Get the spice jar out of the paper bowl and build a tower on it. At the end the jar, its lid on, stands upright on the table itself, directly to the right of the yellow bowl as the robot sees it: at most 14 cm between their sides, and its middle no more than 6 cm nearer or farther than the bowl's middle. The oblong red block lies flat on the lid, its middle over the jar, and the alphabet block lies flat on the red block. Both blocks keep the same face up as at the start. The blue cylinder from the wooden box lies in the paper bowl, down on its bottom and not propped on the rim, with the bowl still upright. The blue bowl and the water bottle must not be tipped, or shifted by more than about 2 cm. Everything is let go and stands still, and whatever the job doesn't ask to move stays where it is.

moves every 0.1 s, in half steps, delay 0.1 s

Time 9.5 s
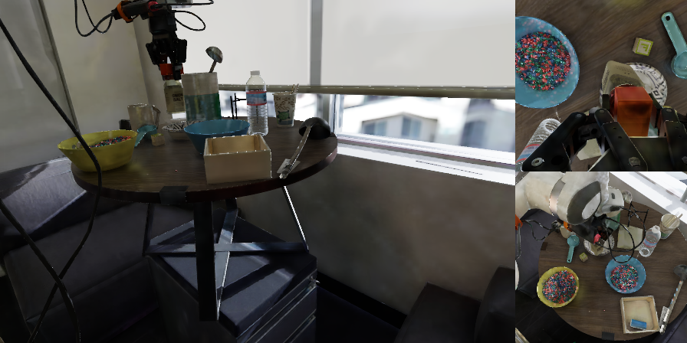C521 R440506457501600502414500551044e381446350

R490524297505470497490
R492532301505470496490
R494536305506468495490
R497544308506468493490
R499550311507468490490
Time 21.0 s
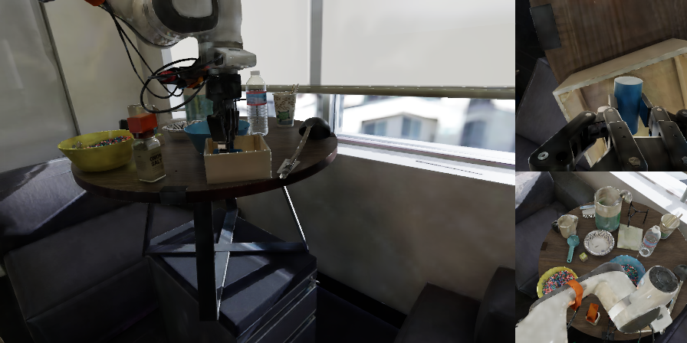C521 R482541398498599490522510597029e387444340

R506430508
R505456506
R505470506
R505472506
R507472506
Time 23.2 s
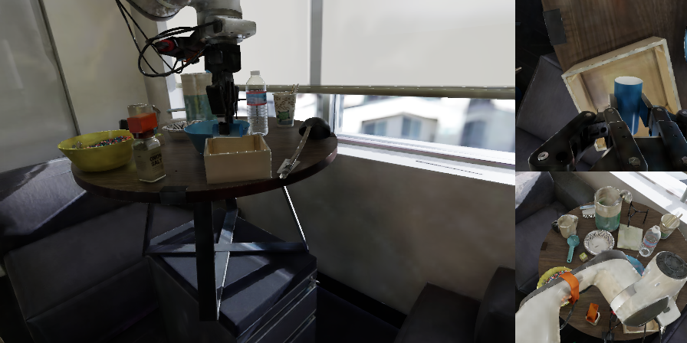C521 R482530403499599490519510598029e386444340

R423466635505472502490
R415472649506470504490
R415480656506470504490
R420490656506470504490
R424500656504470505490
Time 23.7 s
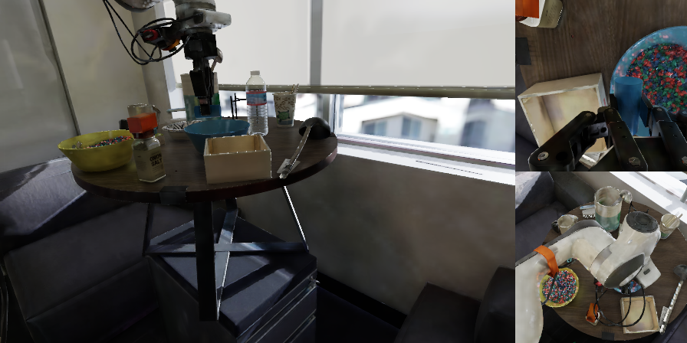C521 R466524429501600493500507600029e384445346

R425506658504470505490
R426514660504468505490
R427518661505466506490
R429530661505466506490
R431540660505466506490
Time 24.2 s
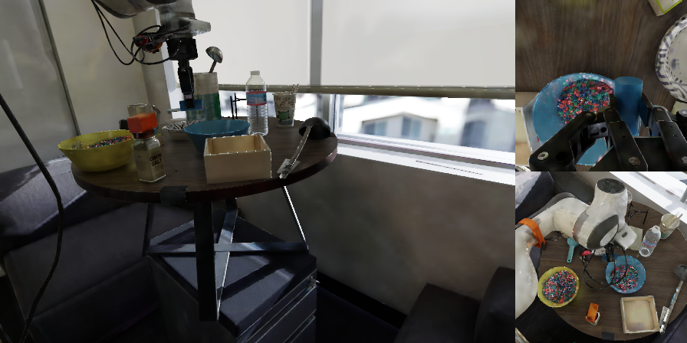C521 R450525457502600497482504598029e384450358

R437562650504466505490
R442582641504464505490
R464598607504470505490
R485608577506474504490
R502592547506484504490
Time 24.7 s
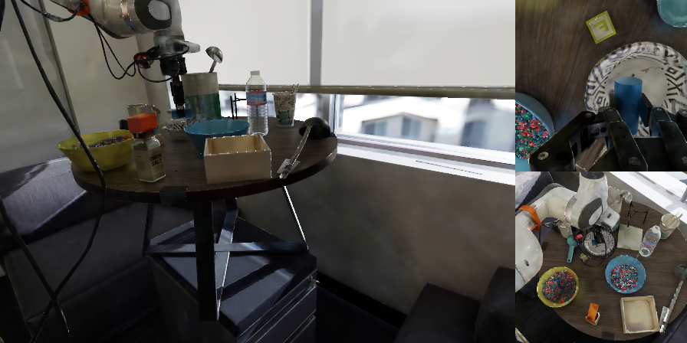C521 R438539479502600497465504594029e385457372

R509570529507490506490
R508548518509492505490
R506536513509494505490
R506526508509496505490
R503520505507496506490
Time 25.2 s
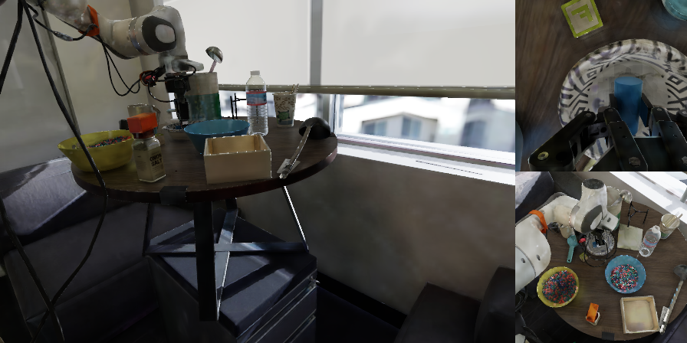C521 R439548481502600496462504592029e386461377

R503516505507496506490
R503514505507496506490
R503512505509496505490
R503512505509496505490
R503512501506498504490
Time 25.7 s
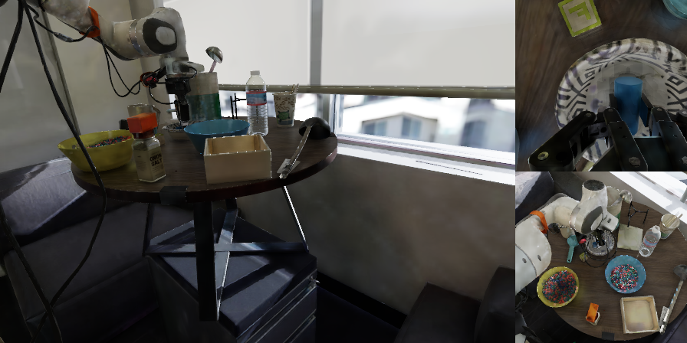C521 R439549482501600498461502592029e386461377

R499508498
R497502499
R497504497
R496502495
R496502495
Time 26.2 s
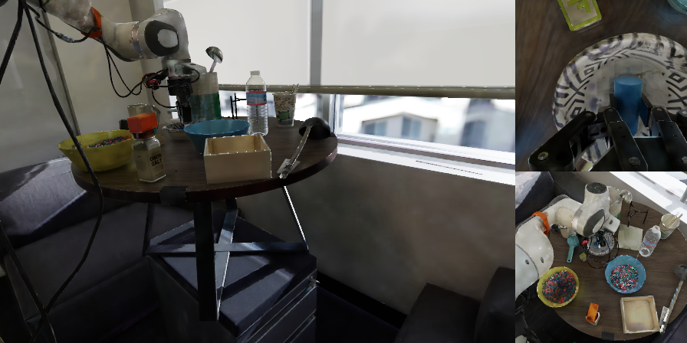C521 R440549482500600500461500592029e386461376

R496502495
R496502495
R496502495
R497502497
R497502497
R497502497498500501516
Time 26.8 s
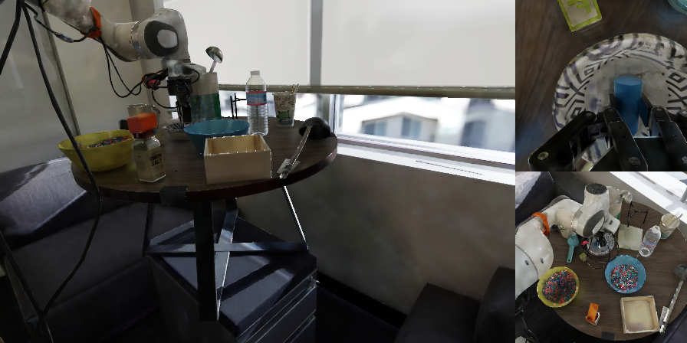C521 R440549482500600501461499592029e386461376

R497502497498500501516
R497502497498500501516
R499496498498500501509
R506488504
R507486506
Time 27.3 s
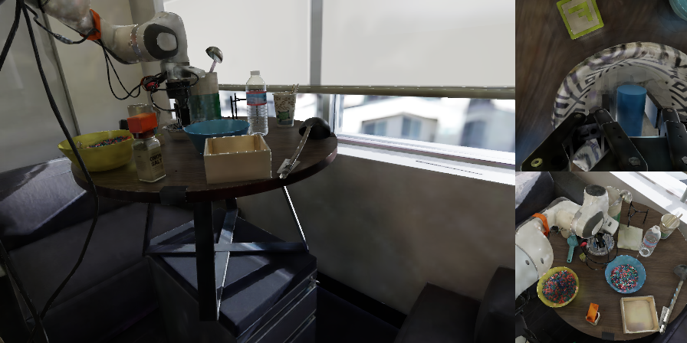C521 R438551481499600499460500592045e386461376

R507464506
R506444504
R496418491501492497500
R487400477502484495500
R458414442506468489506
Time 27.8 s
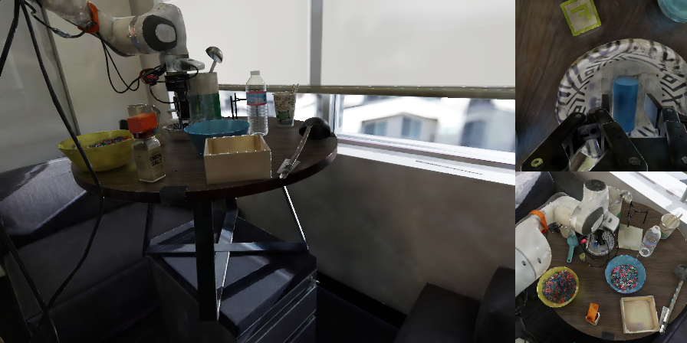C521 R438543482500600501458499591045e385458372

R430434411508454483506
R412466391507448481507
R407486384509448482500
R424500396509456485500
R443506414509464485500
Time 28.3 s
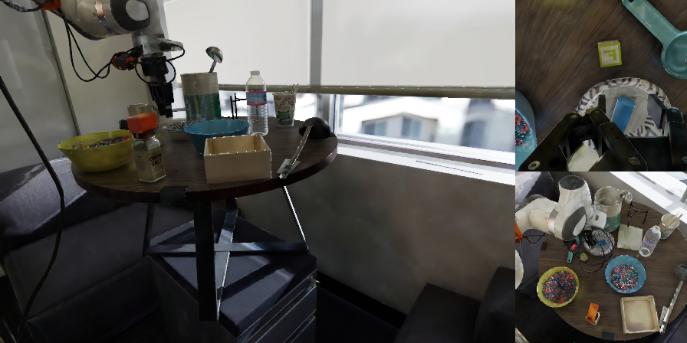C521 R425533469505600506435499576051e379448356

R469508442508476488500
R487508466507486490500
R500506485506492493500
R505504497504494494500
R508504503504496494500
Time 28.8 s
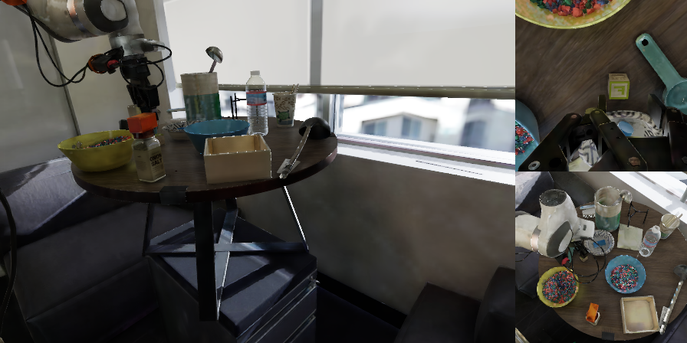C521 R420534461507599509429499570051e375443345

R509502505503496492500
R508502503502498495500
R504500500
hold
hold
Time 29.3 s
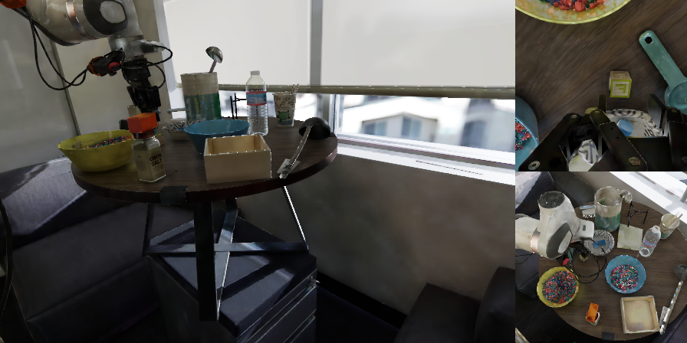C521 R421534462509599510428500569051e375443344

hold
hold
hold
hold
hold
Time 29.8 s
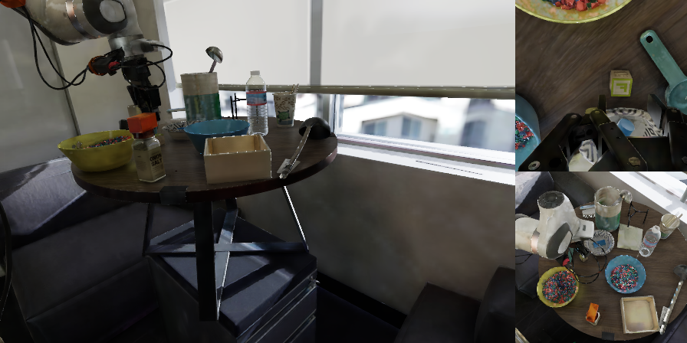C521 R421534461509599510428500569051e375443344

R501516502500504500500
R501532502500508500500
R502554504500508500500
R503572505500510500500
R503574507499508498500
R504570509499506498500
R504554509
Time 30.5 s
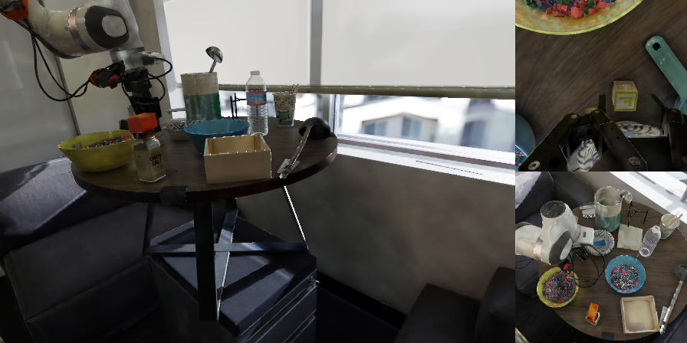C521 R421544460510599510429500571051e376443345

R505538511
R505522511
R505512511
R507508510
R507508510
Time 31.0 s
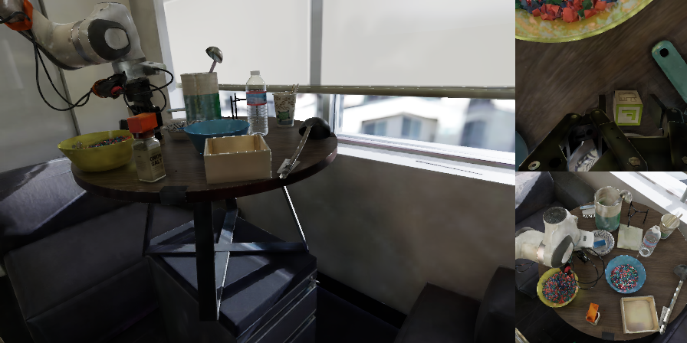C521 R421548461510599510430500571051e376444347

R506508508
R504506509
R503504507498502501460
R503500507498500501460
R503496505500500500460
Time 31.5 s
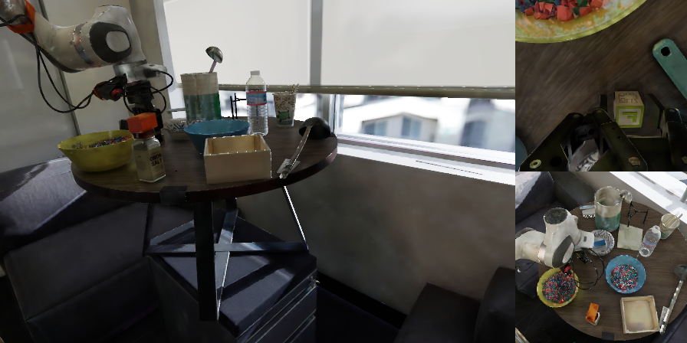C521 R421549461510599510431500572038e376444348

R502496504500500500462
R500496500498500501470
R499498498498500501470
R498498496498500501470
R499500494
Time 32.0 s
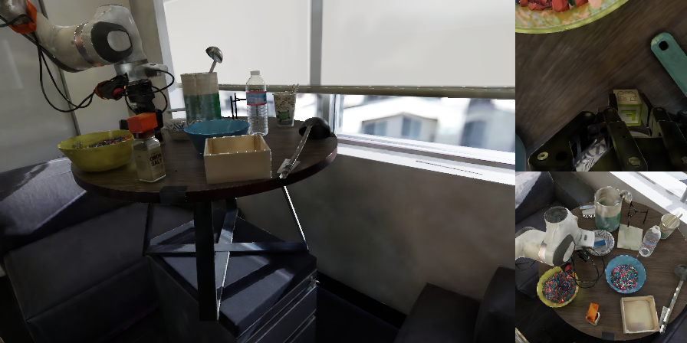C521 R422549462511599510431500572029e376444349

R499500494
R497500495
R498500496
hold
hold
hold
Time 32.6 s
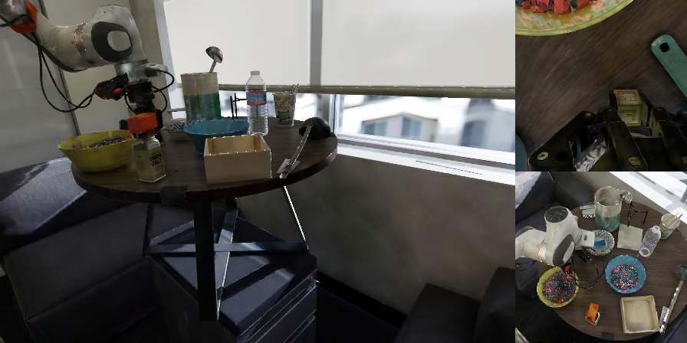C521 R422549462510599509431500572029e376444349

hold
R495478494
R492458488
R491432486
R490410487
R490404487
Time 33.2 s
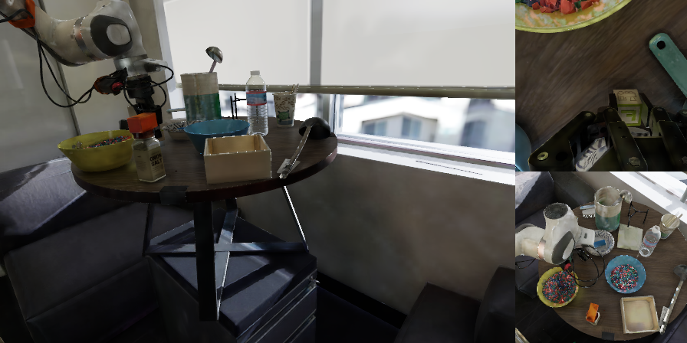C521 R422543461510599508431501573029e376444347

R489406490
R490436492
R490464493
R491488495
R491500495
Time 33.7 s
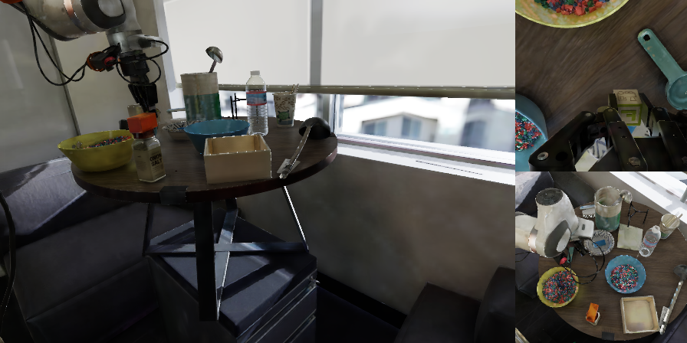C521 R421531461510599509431500573029e375443343

R494500496
R496500495
R497500495
R499500494
R499500494
R497500495
R498500496
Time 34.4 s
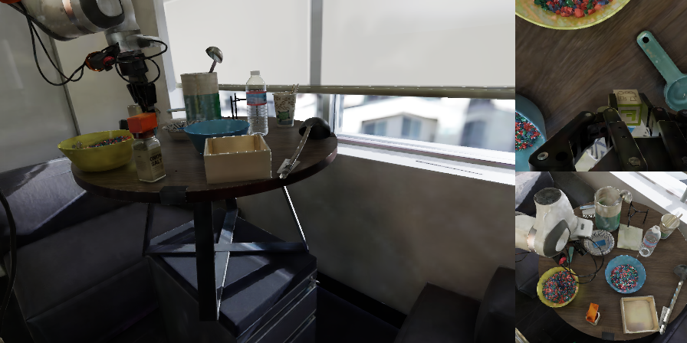C521 R421531460510599509431501572029e375443343

hold
hold
hold
hold
hold
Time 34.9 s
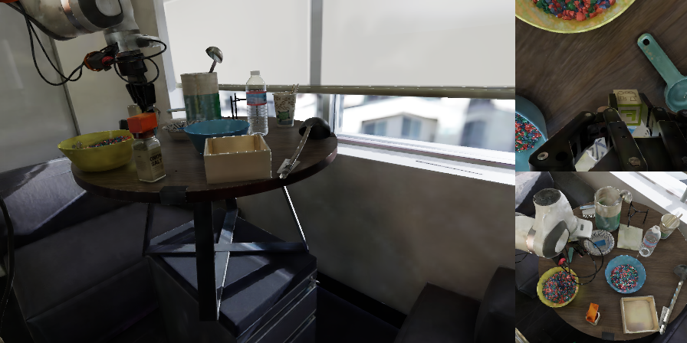C521 R420531460510599509431500572029e375442340

hold
R509490481500508500490
R516478458502518499490
R527458415500536500490
R534440378501548502490
R541426349501558502490
R542420333501564502490
R540422325501568502490
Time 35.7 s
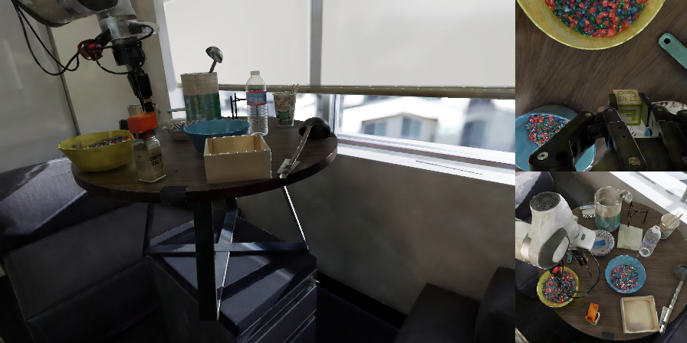C521 R427521442512599506452501588029e372441328

R540426323503568501490
R539434326502568499490
R540440325502568499490
R538454335500566500490
R535468343501562502490
